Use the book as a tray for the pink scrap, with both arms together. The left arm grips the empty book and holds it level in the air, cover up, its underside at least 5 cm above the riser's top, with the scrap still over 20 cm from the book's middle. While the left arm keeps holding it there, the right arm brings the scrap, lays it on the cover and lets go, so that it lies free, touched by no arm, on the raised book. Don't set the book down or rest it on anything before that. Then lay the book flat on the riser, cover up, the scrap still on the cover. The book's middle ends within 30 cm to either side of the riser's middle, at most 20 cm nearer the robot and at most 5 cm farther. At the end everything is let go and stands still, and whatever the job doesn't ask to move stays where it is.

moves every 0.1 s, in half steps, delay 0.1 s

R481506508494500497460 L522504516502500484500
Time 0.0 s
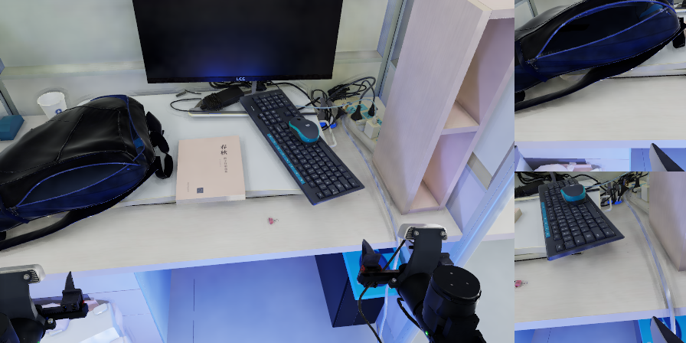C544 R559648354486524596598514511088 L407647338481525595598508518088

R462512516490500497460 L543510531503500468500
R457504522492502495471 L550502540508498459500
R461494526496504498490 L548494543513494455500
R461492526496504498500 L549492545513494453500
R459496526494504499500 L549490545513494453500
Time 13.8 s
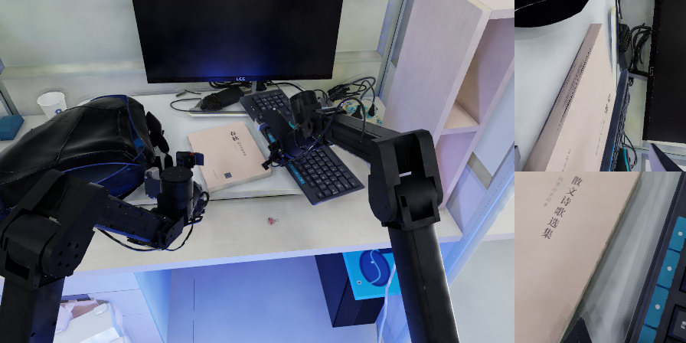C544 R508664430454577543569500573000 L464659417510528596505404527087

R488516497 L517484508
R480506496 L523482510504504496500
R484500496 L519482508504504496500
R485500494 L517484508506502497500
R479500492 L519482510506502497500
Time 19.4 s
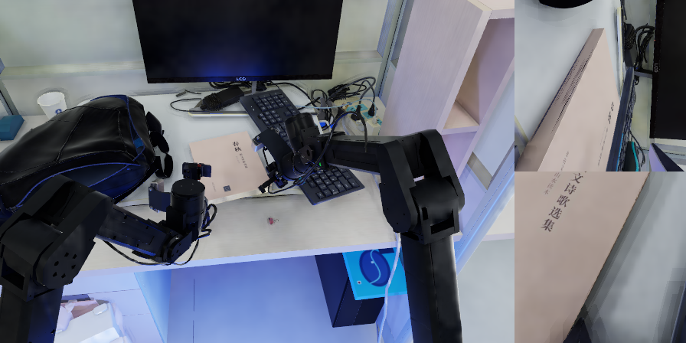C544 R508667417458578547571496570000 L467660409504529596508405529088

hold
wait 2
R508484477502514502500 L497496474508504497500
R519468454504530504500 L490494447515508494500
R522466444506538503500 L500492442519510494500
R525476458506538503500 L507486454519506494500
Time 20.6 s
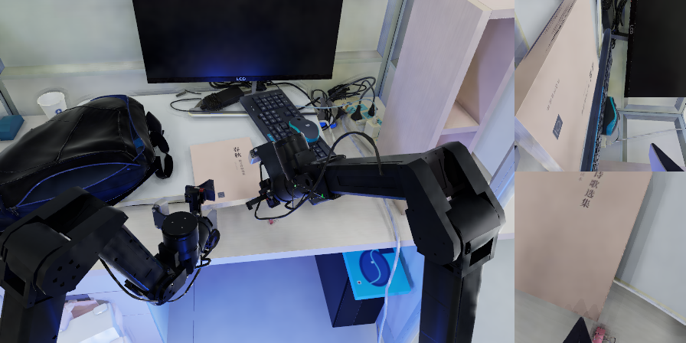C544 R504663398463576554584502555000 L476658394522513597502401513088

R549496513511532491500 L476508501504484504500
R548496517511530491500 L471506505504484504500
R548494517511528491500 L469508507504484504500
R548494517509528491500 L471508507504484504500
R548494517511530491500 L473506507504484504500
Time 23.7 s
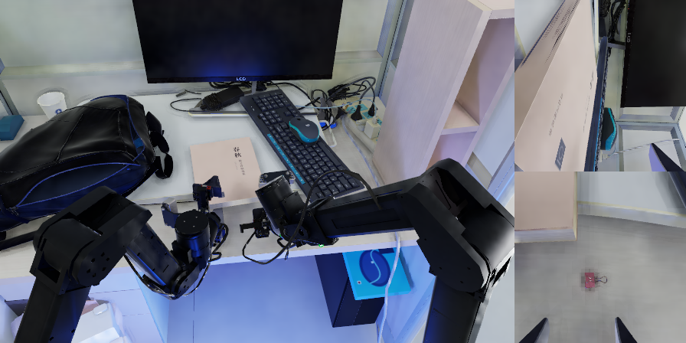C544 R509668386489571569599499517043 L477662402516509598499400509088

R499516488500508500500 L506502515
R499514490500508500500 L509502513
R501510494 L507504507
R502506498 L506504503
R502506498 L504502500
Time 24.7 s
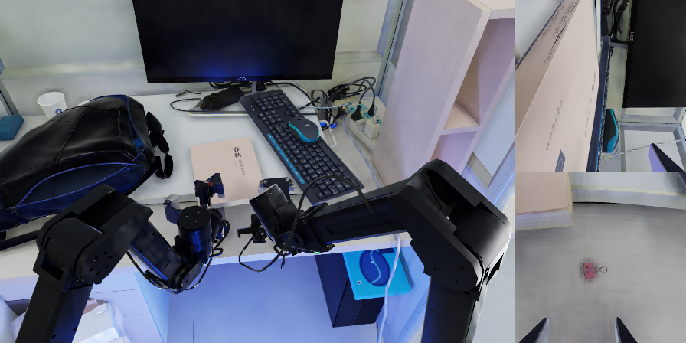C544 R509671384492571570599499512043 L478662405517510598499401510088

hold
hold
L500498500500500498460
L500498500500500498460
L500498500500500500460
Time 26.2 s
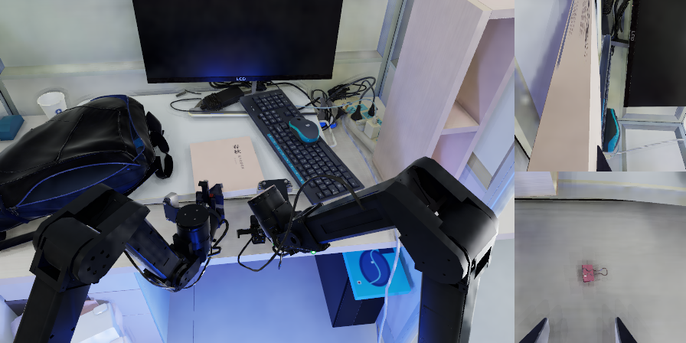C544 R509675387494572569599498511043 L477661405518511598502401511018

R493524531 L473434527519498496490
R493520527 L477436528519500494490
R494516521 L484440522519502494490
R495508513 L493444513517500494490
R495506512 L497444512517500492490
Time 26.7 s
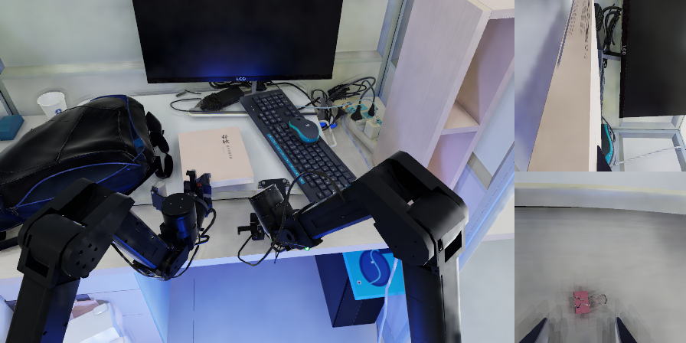C544 R509680392494572570599498511043 L469658410516509598503400508018

R495506512 L499444514519502492490
R497508512 L494444515519502492490
R497508512 L492446515519502494490
R495508512 L488450515517498494490
R495508512 L491452513517500494490
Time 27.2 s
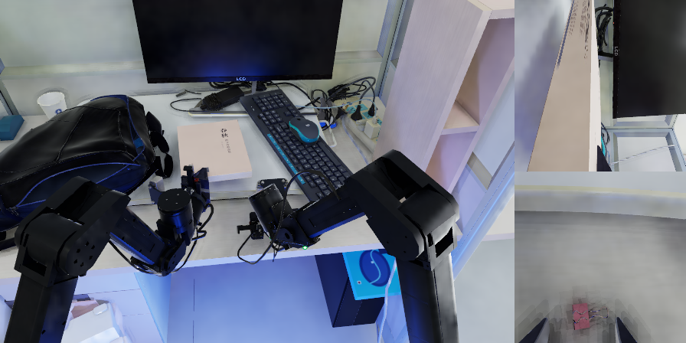C544 R508682395494571570599498511043 L469655412517506598502400505018

R495506510 L495454512517500494490
R497502506 L501456506515502494490
L502458504515500494490
L506462503513502493490
L504462502513502493490
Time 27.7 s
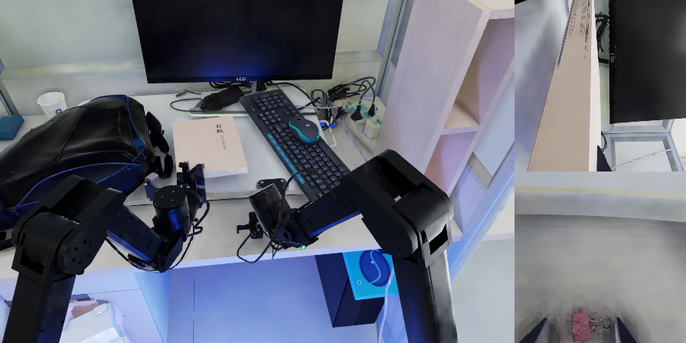C544 R508683396494571570599498511043 L466654414516504599502400504018

L504462502513502493490
L504466502511500495490
L502476502508500497490
L500488500
L500492500
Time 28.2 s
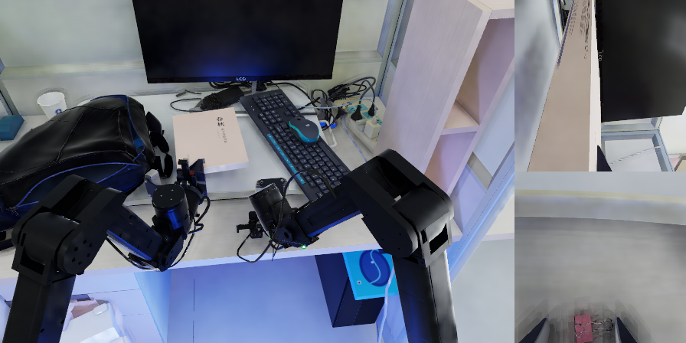C544 R508683396492571570599499512043 L467650414517498599500400498018

L500496500
hold
hold
R500498500500500500460
R500498500500500500460
R500500500500500500472
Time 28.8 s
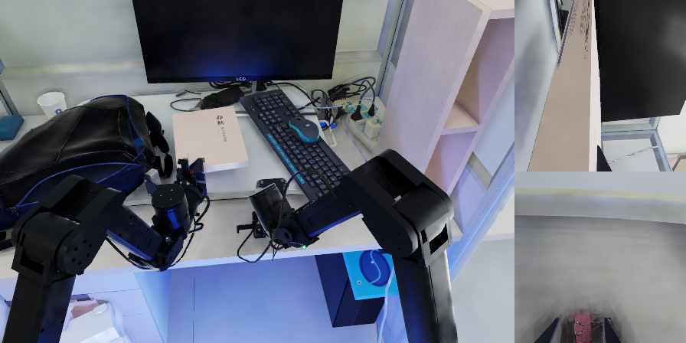C544 R508683396492571570599499512009 L467650414517498599500400498018

R500500500500500500492
R500498500500500500493
R500498500500500500493
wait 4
R498456502500494500493
R496410504500488500493
R489382511502486500493
R489388511500486500493
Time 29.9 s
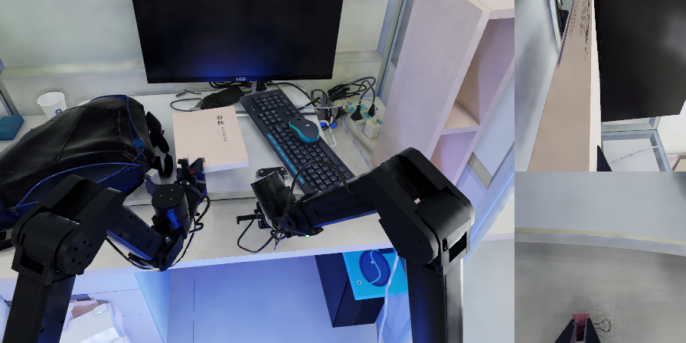C544 R507668398488570570599500517008 L467650414517498599500400498018

R484402514498484498493
R478402520498484498493
R466406533498484498493
R457412542498484498492
R455444547496486498492
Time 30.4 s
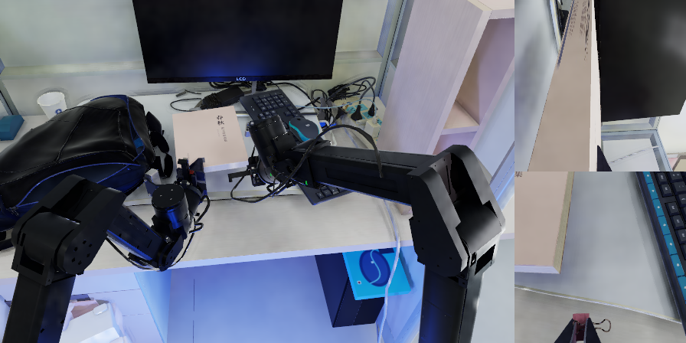C544 R501645404480569569596500527009 L467650414517498599500400498018

R457476544494488495492
R457486544496490496492
R453494549498490498492
R450504551498490500492
R455514547498490498492
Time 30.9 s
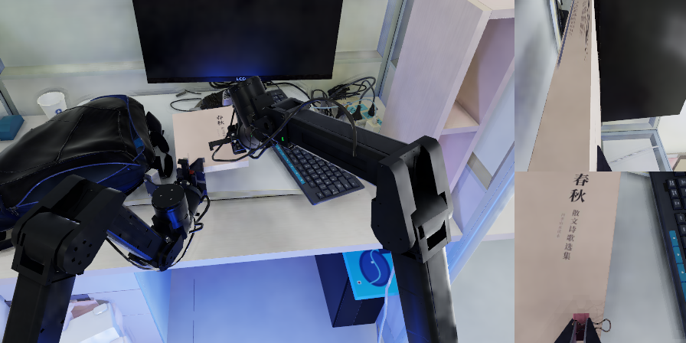C544 R488637419474570567593500536009 L467650414517498599500400498018

R471512529498492498492
R478516522500494500492
R477518524
R477520524500496500492
R480518518
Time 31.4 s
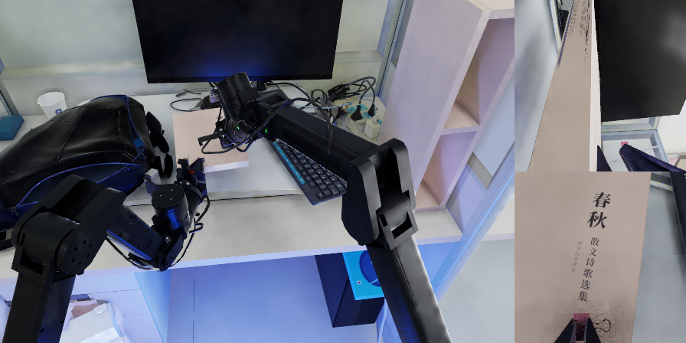C544 R483641425472570565592499540009 L467650414517498599500400498018

R484512514500496500492
R487510513
R487512511500496500492
R489512511
R489512511
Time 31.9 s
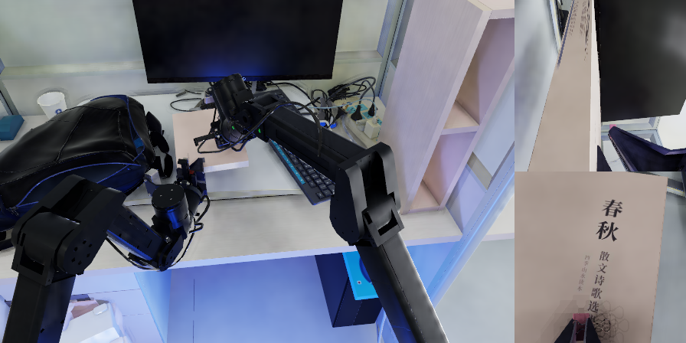C544 R480643428471570565591499542009 L467650414517498599500400498018

R489510511500496500492
R493506505
R496504502
R498502502
hold
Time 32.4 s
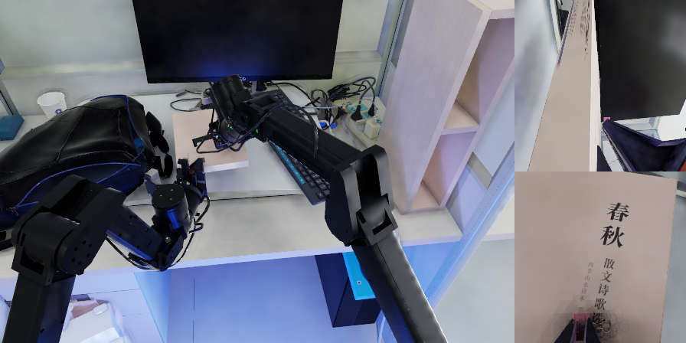C544 R479644429470570564590499544009 L467650414517498599500400498018

R498502502
hold
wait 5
R500500500500500502528
R498500500500500502528
R500500500500502500519
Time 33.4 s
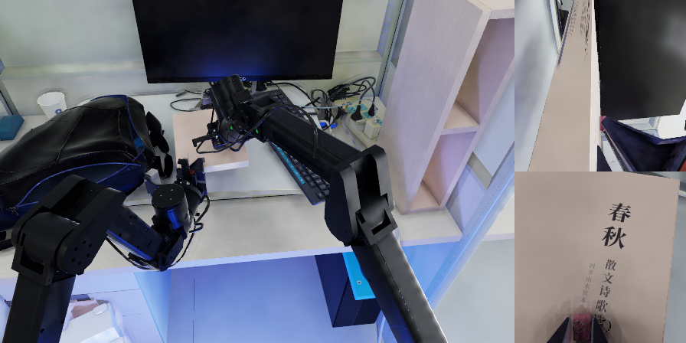C544 R478645429469570564590499544024 L467650414517498599500400498018

hold
hold
hold
hold
R517470472
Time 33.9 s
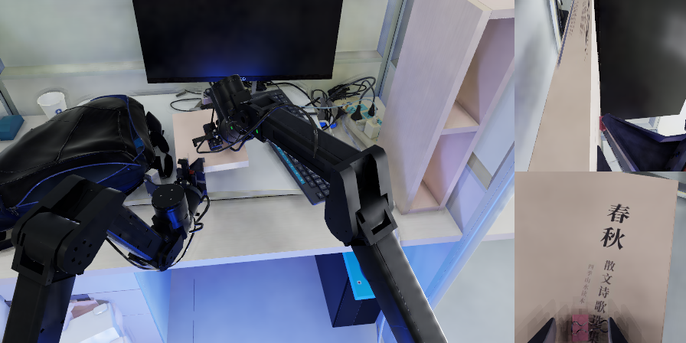C544 R478645429470570564590499544035 L467650414517498599500400498018

R536440444
R545408432
R547400435506500505500
R548416431
R548426429
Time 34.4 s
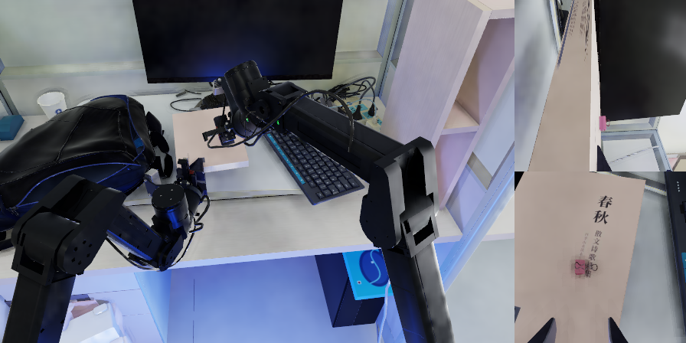C544 R487629416469570565590499544035 L467650414517498599500400498018

R529454455
R512484483
R502508496
R502508496
R500504498
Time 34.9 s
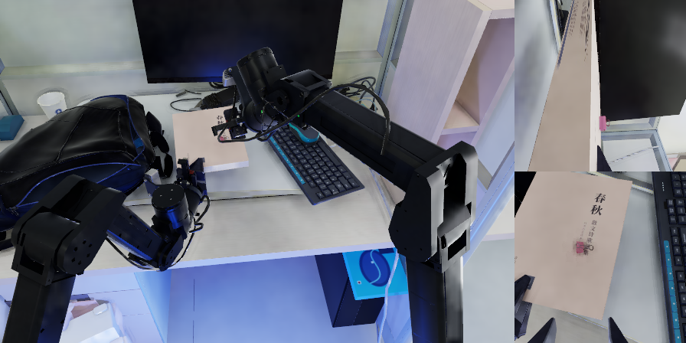C544 R492621409469570565590499544035 L467650414517498599500400498018

R500504498
hold
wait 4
L502518482494500497490
L503532468490500497490
L504540464490500497490
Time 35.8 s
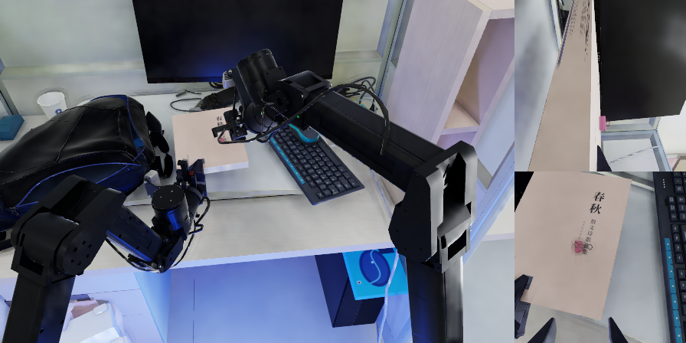C544 R492622409469570564590499544035 L467651413517499599499400499018

L502528478492500499490
L497524490
L495528493494500497490
L497534492494500497490
L499540492492500499490
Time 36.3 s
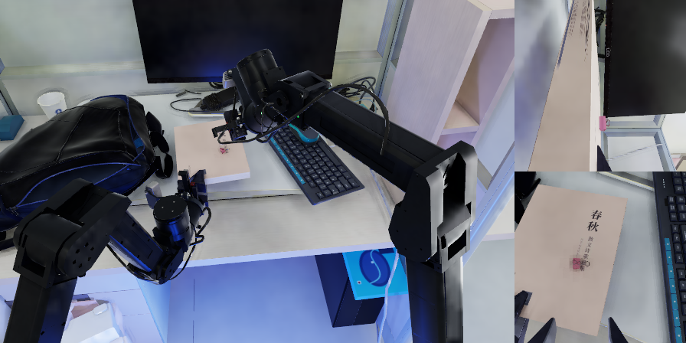C544 R492622409469570564590499544035 L468655409517502599497400502018

L499540492492500501490
L499534494492500501490
L499534494492500499490
L499536494492500499490
L499534494494500501490
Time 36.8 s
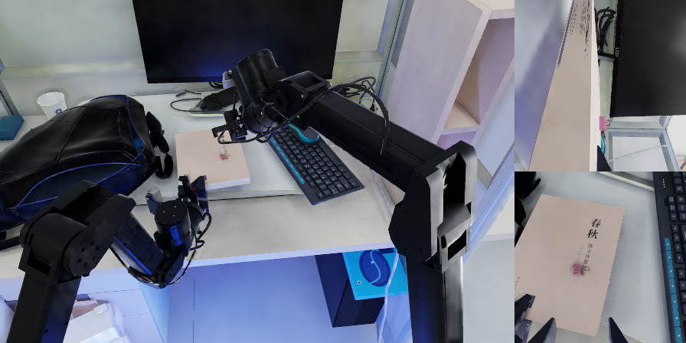C544 R492622409469570564590499544035 L468659408517504598497400505018

L499526494
L497518494
L496516496
L498518496
L498518496
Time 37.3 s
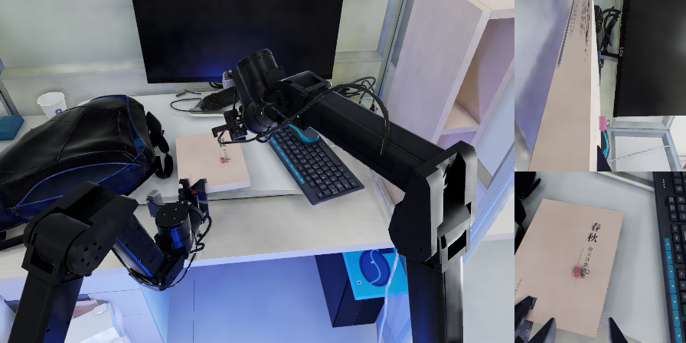C544 R492622409469570564590499544035 L468660407517505598497400506018

L498514496
L498510498
L500506500
hold
hold
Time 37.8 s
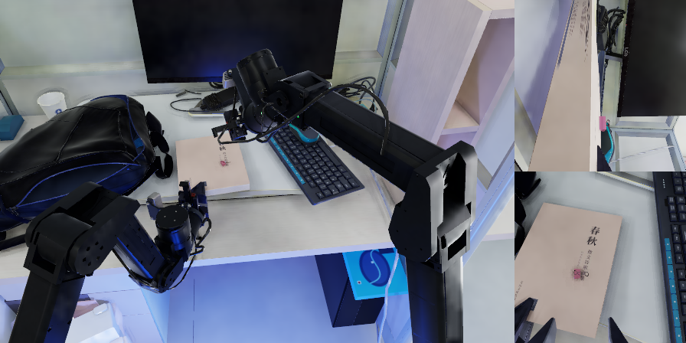C544 R492622409469570564590499544035 L468662407517507598498400507018

L500500500498500500540
L500500500498500498540
L500506500496500500540
L500512500494500503540
L500512500494500503527
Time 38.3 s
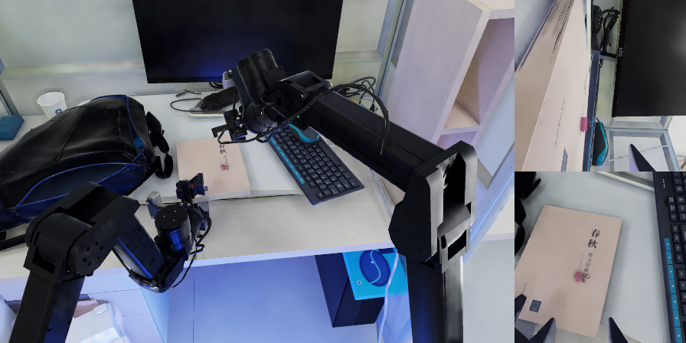C544 R492622409469570564590499544035 L468661407517505598496400505075

L500512498496500504513
L498518498494500503500
L498518498494500503500
L498518498494500503500
L498514498
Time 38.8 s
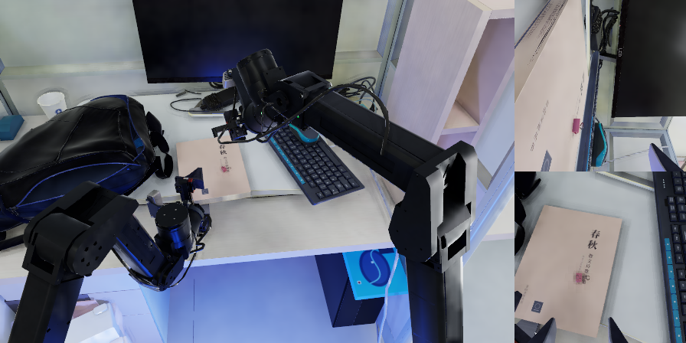C544 R492622409469570564590499544035 L468660407517505598496400506087

L493510467
L488508438
L489496430
L491488449
L488458442
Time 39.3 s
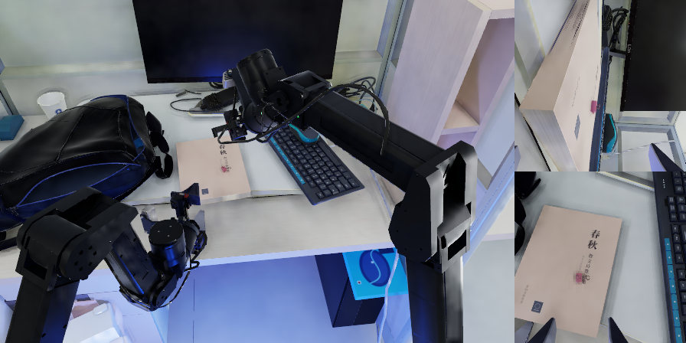C544 R492622409469570564590499544035 L466663397518508598498400509087

L484432424
L491446449
L496486483
L498510498
L498506500
